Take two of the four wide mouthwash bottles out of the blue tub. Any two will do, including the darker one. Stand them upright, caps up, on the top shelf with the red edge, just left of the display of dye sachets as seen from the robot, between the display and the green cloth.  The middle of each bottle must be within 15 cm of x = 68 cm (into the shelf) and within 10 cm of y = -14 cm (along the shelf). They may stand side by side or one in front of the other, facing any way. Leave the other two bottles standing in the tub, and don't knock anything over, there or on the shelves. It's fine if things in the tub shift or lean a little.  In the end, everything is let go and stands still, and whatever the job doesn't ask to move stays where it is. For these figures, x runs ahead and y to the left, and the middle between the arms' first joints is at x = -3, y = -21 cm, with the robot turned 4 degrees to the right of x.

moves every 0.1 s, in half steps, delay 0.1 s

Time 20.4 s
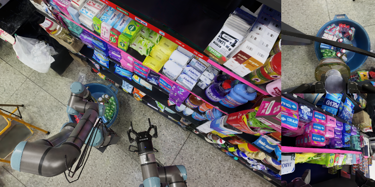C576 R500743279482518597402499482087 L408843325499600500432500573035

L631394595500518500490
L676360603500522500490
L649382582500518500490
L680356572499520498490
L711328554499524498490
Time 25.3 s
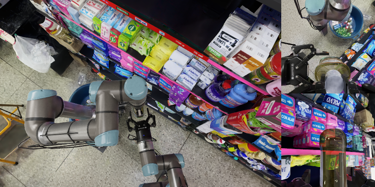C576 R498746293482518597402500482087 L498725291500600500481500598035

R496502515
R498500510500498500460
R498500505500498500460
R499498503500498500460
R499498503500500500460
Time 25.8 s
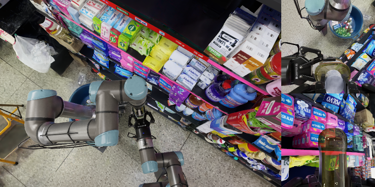C576 R498746295482518597402500481052 L498725291500600500481500598035

R498498501500500500460 L500498500500500500529
L500494500500500500529
L500482500500500500529
L499472503500500500529
L498462505500500500521
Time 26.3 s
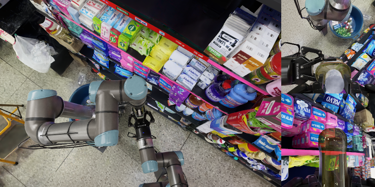C576 R498746295481518597402500481052 L498724291500600500481500598051

L498462505500500500505
L496462511
L493464514
L490468522
L486470528
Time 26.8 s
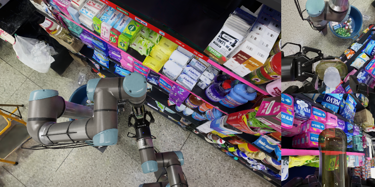C576 R498746295482518597402500481052 L497719292500600500481500598064

L483472534
L482472537
L480474538
L478474539
L480476538
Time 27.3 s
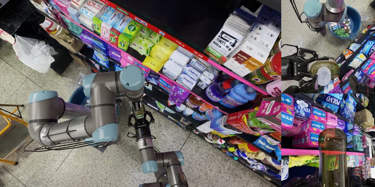C576 R498746295482518597402500481052 L495715297500600500481500598064

L479476536
L485482529
R504498500 L486482526
R507494501 L486484526
R508494503 L487486524
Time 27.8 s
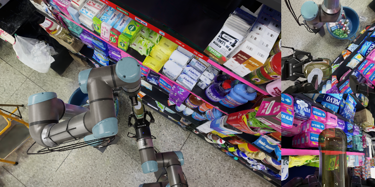C576 R498746295481518597402500481052 L492711302500600500481500598064

R511490504 L488486521
R511486506 L489488520
R511482506 L489488518
R511482506 L490488518
R511482506 L490490518
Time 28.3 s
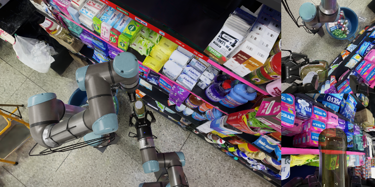C576 R499745296481518597402500481052 L491709305500600500481500598064

R511484506 L492490517
R511484506 L491492515
R511486504 L493492514
R509486505 L494492511
R508488503 L494494511
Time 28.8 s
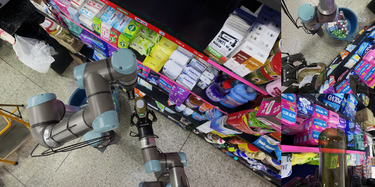C576 R501743296481518597402500481052 L489708307500600500481500598064

R506488504 L495494509
R506490504 L495496509
R506490504 L495496509
R506490504 L495496509
R506490504 L494496507
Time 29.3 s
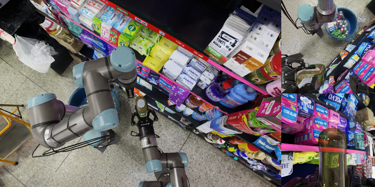C576 R502741297481518597402500481052 L489707308500600500481500598064

R505492502 L494496507
R505492502 L496496506
R505492502 L496496506
R505492502 L497496508
R506492504 L497496508
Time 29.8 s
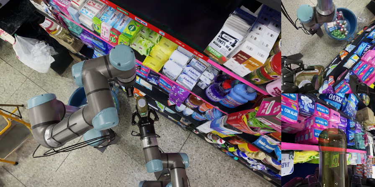C576 R503740297481518597402500481052 L488706309500600500481500598064

R506490504 L497496508
R503492503 L496496506
R503494503 L497498503
R501496502 L497498503
hold
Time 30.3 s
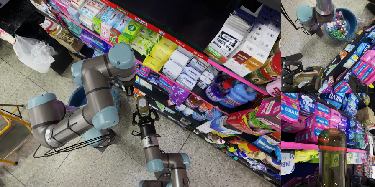C576 R504739297481518597402500481052 L488706310500600500481500598064

hold
L500504504
L505516515501496502500
L508536532501492502500
L512564551500486500500
L511592574500482500500
L508622595500476500500
L495652614500470500500
